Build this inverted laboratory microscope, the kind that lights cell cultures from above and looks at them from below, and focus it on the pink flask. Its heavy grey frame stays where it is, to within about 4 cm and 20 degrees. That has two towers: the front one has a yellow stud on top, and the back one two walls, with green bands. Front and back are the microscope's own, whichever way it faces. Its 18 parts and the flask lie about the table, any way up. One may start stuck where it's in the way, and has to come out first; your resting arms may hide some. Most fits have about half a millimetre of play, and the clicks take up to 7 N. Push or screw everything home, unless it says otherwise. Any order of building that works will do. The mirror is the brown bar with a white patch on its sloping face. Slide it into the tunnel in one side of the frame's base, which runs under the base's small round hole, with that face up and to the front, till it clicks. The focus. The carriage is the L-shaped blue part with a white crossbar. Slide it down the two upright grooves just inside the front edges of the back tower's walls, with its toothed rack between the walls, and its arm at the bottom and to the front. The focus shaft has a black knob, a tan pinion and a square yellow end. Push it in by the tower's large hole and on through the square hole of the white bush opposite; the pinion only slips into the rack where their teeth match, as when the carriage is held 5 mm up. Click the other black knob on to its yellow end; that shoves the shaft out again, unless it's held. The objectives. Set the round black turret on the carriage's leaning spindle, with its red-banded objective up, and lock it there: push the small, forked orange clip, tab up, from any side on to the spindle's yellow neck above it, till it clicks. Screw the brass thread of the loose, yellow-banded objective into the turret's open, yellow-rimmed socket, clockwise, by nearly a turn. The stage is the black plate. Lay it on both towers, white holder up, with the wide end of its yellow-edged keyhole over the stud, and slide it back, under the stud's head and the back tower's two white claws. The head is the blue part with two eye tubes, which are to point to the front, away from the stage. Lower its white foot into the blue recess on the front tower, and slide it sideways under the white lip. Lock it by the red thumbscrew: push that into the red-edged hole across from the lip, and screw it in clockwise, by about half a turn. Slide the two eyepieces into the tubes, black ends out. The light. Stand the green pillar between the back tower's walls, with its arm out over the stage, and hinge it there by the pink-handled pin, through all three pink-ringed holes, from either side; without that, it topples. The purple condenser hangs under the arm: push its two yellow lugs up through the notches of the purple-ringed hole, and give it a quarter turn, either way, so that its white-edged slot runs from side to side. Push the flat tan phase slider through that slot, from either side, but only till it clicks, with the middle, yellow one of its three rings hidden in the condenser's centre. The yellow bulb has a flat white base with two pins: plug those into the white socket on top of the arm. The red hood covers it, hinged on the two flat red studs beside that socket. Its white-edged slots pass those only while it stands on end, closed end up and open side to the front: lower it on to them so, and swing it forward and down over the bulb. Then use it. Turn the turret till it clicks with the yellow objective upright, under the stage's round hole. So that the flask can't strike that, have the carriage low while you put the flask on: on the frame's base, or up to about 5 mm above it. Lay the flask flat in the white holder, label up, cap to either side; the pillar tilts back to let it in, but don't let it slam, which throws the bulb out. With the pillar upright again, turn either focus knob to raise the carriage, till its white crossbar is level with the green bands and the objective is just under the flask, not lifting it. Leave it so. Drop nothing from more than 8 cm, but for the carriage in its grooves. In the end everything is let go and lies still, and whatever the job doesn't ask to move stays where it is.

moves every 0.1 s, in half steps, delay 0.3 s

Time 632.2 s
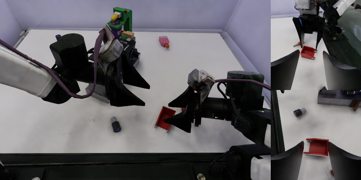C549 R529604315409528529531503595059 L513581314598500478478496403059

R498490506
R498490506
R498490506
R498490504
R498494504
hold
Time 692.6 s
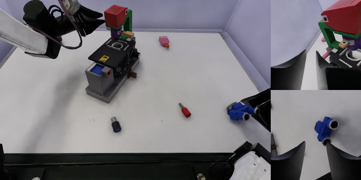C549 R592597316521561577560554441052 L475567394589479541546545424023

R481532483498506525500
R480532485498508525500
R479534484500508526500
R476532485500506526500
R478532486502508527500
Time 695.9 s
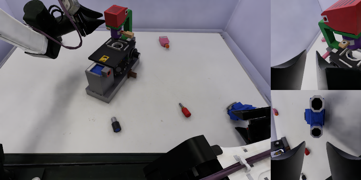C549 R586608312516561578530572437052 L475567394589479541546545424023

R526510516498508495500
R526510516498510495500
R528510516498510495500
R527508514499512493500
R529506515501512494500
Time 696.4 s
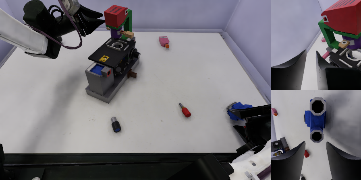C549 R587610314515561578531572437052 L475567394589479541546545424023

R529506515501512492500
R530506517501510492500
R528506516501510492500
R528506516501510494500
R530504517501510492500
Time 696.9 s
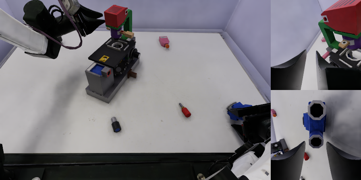C549 R587612316515562577530572437052 L475567394589479541546545424023

R529500515501510492500
R528498510501510492500
R527494507502510490500
R524496506501510492500
R523496503501510492500
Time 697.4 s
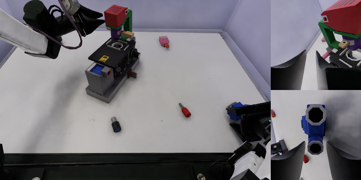C549 R588614319515562577530572437052 L475567394589479541546545424023

R520496504501508492500
R518496503501506492500
R514496504501504494500
R508496501
hold
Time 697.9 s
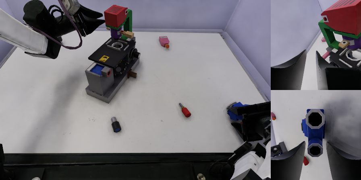C549 R589614319518562577529571436052 L475567394589479541546545424023

hold
hold
R498500499500500500460
R498500499500500500460
R498500499500500500460
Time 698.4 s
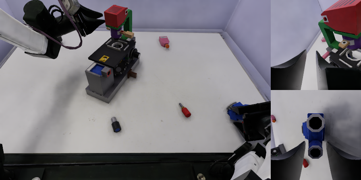C549 R591613319521561577530571436052 L475567394589479541546545424023

R496502498499500502471
R496502498499498502471
R496502500499498502471
R496502500
R496502500
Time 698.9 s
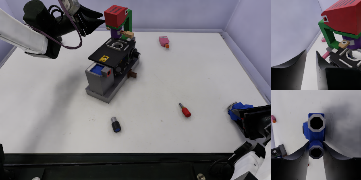C549 R591613319521561577530571436030 L475567394589479541546545424023

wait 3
R498488499 L480514487490500502500
R498474499 L459528474478500506500
R491450505497494501490 L443542456466500507500
R487426510496488500490 L430548446458500510500
R489416515498486495490 L438546452459502509500
R486410522497482492490 L448552449457504508500
R479414524495476491490 L456562446454506506500
R474414526493474491490 L459568443452506505500
R472410529492472488490 L458564441451506503500
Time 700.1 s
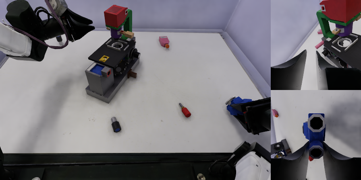C549 R587604321514563577534570437030 L464571387588490546547534418023

R470410529494472484490 L461560440451506503500
R473416528494474484490 L464556441454508502500
R471418527496476485490 L468554438452508499500
R469420526496474483490 L471550435451510498500
R467424525496476483490 L475548437453510497500
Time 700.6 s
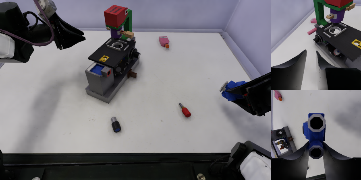C549 R578590326497567574551565443030 L456579379588503548547513413023

R465422526498474484490 L480540435451512496500
R461422525499474482490 L481534433450512494500
R464426524501476483490 L484528436453512493500
R458424521502474481490 L486514435454512491500
R456424520503474482490 L491502435455514487500
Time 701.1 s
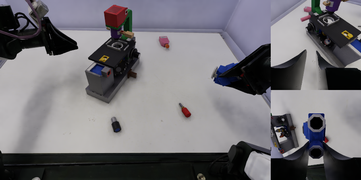C549 R568579330486571569566559453030 L451584371588514545546491412023

R459430519503476482490 L495490441461514485500
R455432520506472481490 L501490433460514483500
R450436520505470478490 L506496424455512478500
R461442516507476479490 L510496432461512479500
R462442518511476479490 L517510429463510480500
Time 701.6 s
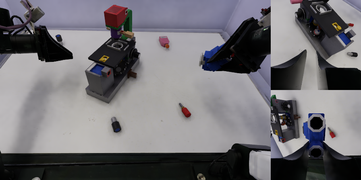C549 R558569334478574563578553465030 L449587363589521539544470416023

R464450517511478479490 L522530423460508476500
R467452516511478479490 L526540420460508476500
R454452521515472476490 L533550418462508477500
R449452522516470474490 L535548428472508479500
R465456520516478479490 L531530448484508482500
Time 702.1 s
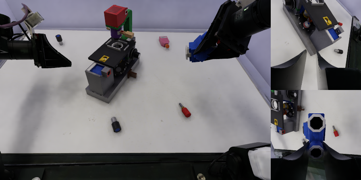C549 R546563336472578557588544482030 L450590353591524534541450424023

R463458521518476477490 L530520456489508484500
R462462523520474474490 L525510467496506485500
R448462525524468469490 L518506473497506486500
R433464528524462469490 L515502476498508488500
R438470528527464468490 L510492487500508489500
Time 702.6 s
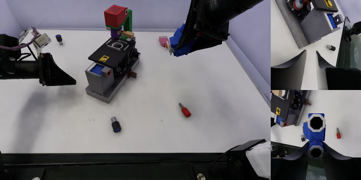C549 R534560338471580552595532504030 L454600343592523531538436433023

R442470529529466467490 L509490489499508491500
R442472527531466468490 L510492487499508491500
R442474527531466468490 L509494484498508490500
R442476527533468469490 L509494484499508491500
R442478529535468469490 L506498485497508492500
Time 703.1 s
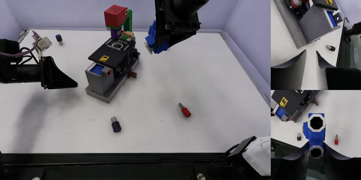C549 R518560339471582550593513534030 L455600342592522531538435434023

R440478528537468470490 L505502489497504497500
R436476531539468471490 L502504494
R433474534541468472490 L502506496
R430474535542468474490 L499506497
R431476533542468474490 L498506499
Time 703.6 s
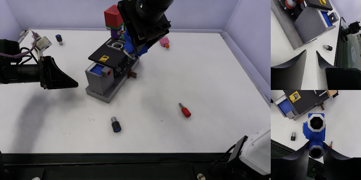C549 R506563338474583550582492556030 L456599340594518528533435432023

R432478532542468474490 L498504499
R433476530543470475490 L498504499
R435476529543472477490 L498504499
R444472528539476480490 L498504499
R452468530538482484490 L500504500
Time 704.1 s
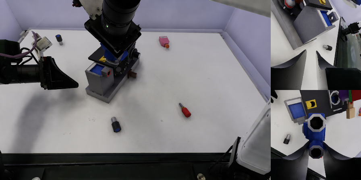C549 R492568338477581554561468573030 L456599340594518528533434432023

R465462531534488491490
R474460530530492496490
R479456528526496500490
R482458527523498501490
R483462525522500501490
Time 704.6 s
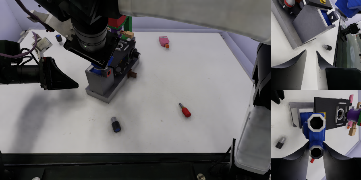C549 R483572338479577560540451578030 L456599339594519528533433433023

R482464523521500502490
R480462522521500502490 L498502504
R482460523523500503490 L498502504
R482464521520502504490
R486468518519502506490
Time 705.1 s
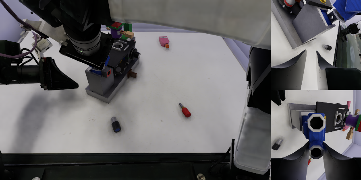C549 R480573338479576562533446577030 L456599339594519527533433433023

R490476518517504507490
R492482518517506507490
R498486519515506506490
R503490519515508506490
R503490519513508506490
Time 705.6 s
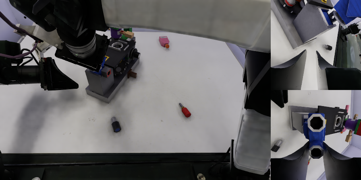C549 R478573338478574564530443577030 L456600339594519528533433433023

R503486519515508506490
R503484519515506506490
R503486519515506506490
R503480519514506508490
R504474517512506507490
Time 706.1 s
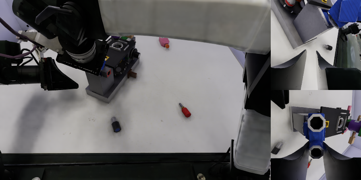C549 R478577338479574564530443576030 L456600339594519528533433433023

R504474517510506507490
R504474517510506507490
R504474517510506507490
R504474517510506507490
R504474517510506507490
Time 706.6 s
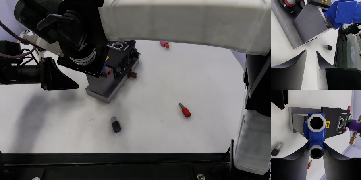C549 R477578338479573565530441575030 L456600339594519528533433433023

R501476513508504506490
R500476511508504508490
R499480506506502507490
R504484502
R507488499
R507496499
R505502498
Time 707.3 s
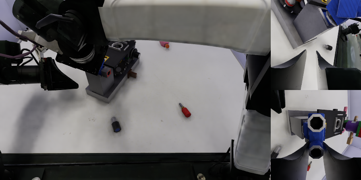C549 R476576340478569568533439572030 L456600339594519528533434433023

R503508497
R503510497
R503508497
R503508497
R503508499
R503506499
R503506499
R501506498
R500504500
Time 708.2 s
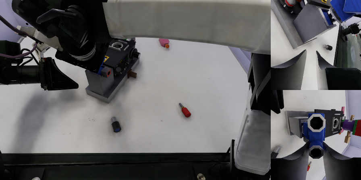C549 R477574340477569569534439572030 L456600339594519528533434433023

R500504500
hold
R498504499
R499508502
R501510503498502499490
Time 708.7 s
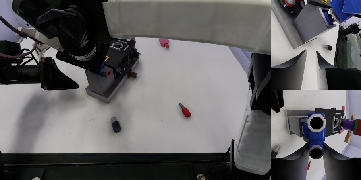C549 R477574340478569569533439572030 L456600339594519528533434433023

R500514504
R500514504499504502490
R502516505
R505518504497504501490
R502512505
R503510503498504506490
R503508503498502506490
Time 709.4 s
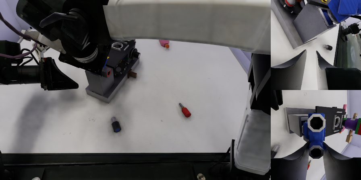C549 R479577340479570568533439572030 L456600339594519528533434433023

R502506501
hold
R501496498
R500494500
R501494498
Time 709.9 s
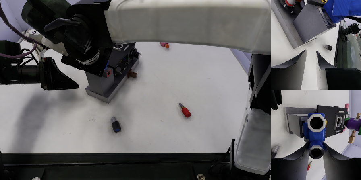C549 R479578341480570568533440572030 L456600339594519528533434433023

R501494498
R501494498
R500494500
R500494500
R500494500
R500496500
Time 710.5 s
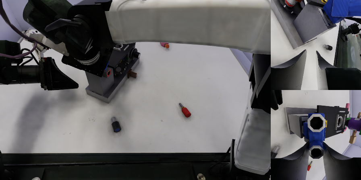C549 R479579341479571568534441573030 L456600340594519528533434433023

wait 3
R501500503503502499490
R502502505503504497490
R502502505503504497490
R502502505506504496490
R502504505506504496490
R500504504509504495490
R500506504509504493490
R501506503511504494490
R502506505512504492490
R502506505514504493490
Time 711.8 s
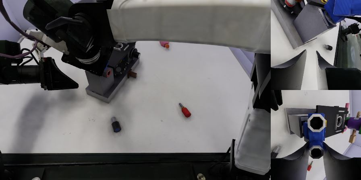C549 R479578341479570568536441572030 L456600340594519528533434433023

R503506503512504492490
R501506503512502492490
R501506503512502492490
R501506503513502490490
R501506503513502490490
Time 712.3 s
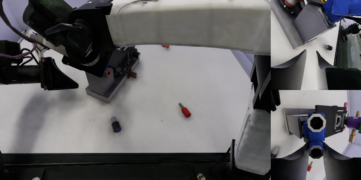C549 R479579341480568570536438570030 L456600340594519528533434433023

R501504503513502490490
R501506503513502490490
R499506502513502490490
R499508502513502490490
R499508502511500490490
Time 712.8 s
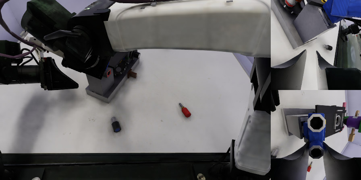C549 R479579340481566573536436568030 L456600340594519528533434433023

R501508503511500490490
R501508503508500491490
R501508503508500492490
R501508503506500492490
R501508503505500493490
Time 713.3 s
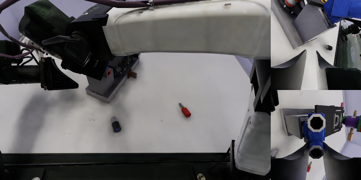C549 R479579340482564575535433565030 L456600340594519528533434433023

R500508504503502493490
R500508504502502494490
R501508503
R501506503
R499506502
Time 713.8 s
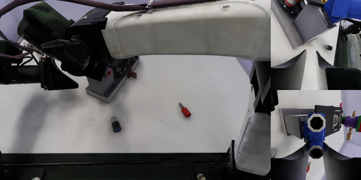C549 R479579340483562576534431564030 L456600340594519528533434433023

R500504500
hold
hold
hold
hold
